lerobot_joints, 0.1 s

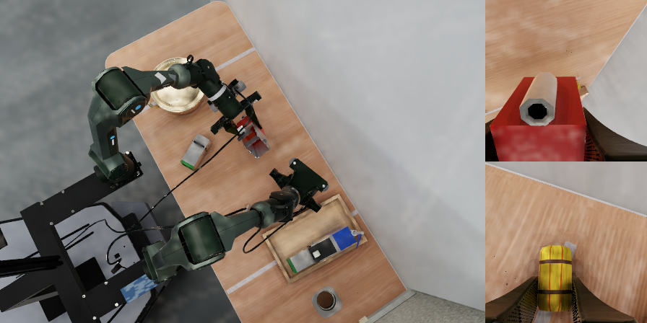R joints -7 113 -61 38 19 -60, 439 -147 20, 48 18 -86, 36 -93 0, 26. L joints 10 112 -60 -70 61 -24, 382 48 87, 28 -77 -57, 92 6 38, 48. Camera 213 -201 1102, 10 18 -98, 87 -49 0
{"right_j1.pos": -6.8, "right_j2.pos": 113.1, "right_j3.pos": -61.2, "right_j4.pos": 37.9, "right_j5.pos": 19.2, "right_j6.pos": -60.2, "right_grip.pos": 26, "left_j1.pos": 10.2, "left_j2.pos": 112.2, "left_j3.pos": -59.9, "left_j4.pos": -70.2, "left_j5.pos": 60.9, "left_j6.pos": -24.2, "left_grip.pos": 48}

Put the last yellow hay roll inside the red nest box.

{"right_j1.pos": -6.7, "right_j2.pos": 111.6, "right_j3.pos": -62.3, "right_j4.pos": 33.3, "right_j5.pos": 21.8, "right_j6.pos": -55.3, "right_grip.pos": 0, "left_j1.pos": 10.2, "left_j2.pos": 112.2, "left_j3.pos": -59.9, "left_j4.pos": -70.3, "left_j5.pos": 60.9, "left_j6.pos": -24.2, "left_grip.pos": 3}
